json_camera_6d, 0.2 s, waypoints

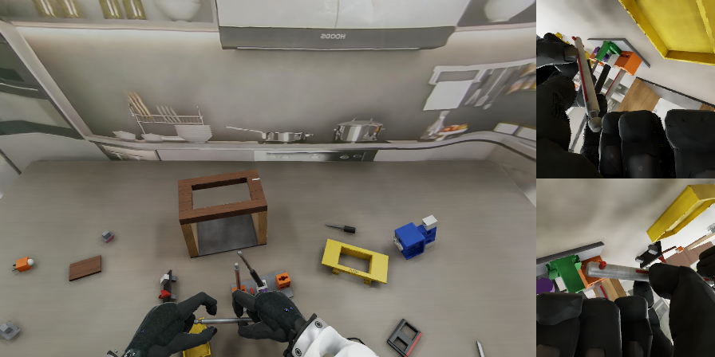R -62 280 613, -91 39 14, 16 64 -75, 7, tips -11 -140 172, -14 -160 172, -15 -132 119, 0 -126 108, 13 -127 98. L -106 270 584, 97 10 23, -11 -64 76, 21, tips -8 140 187, -8 170 181, -9 142 118, 2 139 106, 16 129 87. Camera 694, 1 -72 -69
{"right": {"position": [-0.062, 0.280, 0.613], "rotation": [0.376, 0.663, 0.648, 0.160, 0.642, -0.750], "gripper": 0.007, "thumb": [-0.011, -0.140, 0.172], "index": [-0.014, -0.160, 0.172], "middle": [-0.015, -0.132, 0.119], "ring": [0.000, -0.126, 0.108], "little": [0.013, -0.127, 0.098]}, "left": {"position": [-0.106, 0.270, 0.584], "rotation": [-0.220, 0.761, 0.611, -0.113, -0.642, 0.759], "gripper": 0.021, "thumb": [-0.008, 0.140, 0.187], "index": [-0.008, 0.170, 0.181], "middle": [-0.009, 0.142, 0.118], "ring": [0.002, 0.139, 0.106], "little": [0.016, 0.129, 0.087]}}

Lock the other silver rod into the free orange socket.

{"right": {"position": [-0.062, 0.280, 0.613], "rotation": [0.376, 0.662, 0.649, 0.161, 0.643, -0.749], "gripper": 0.000, "thumb": [-0.012, -0.140, 0.172], "index": [-0.014, -0.160, 0.172], "middle": [-0.015, -0.132, 0.119], "ring": [0.000, -0.126, 0.108], "little": [0.013, -0.127, 0.098]}, "left": {"position": [-0.106, 0.269, 0.584], "rotation": [-0.219, 0.761, 0.611, -0.114, -0.642, 0.758], "gripper": 0.020, "thumb": [-0.008, 0.140, 0.187], "index": [-0.008, 0.170, 0.181], "middle": [-0.009, 0.142, 0.118], "ring": [0.002, 0.139, 0.106], "little": [0.016, 0.129, 0.087]}}
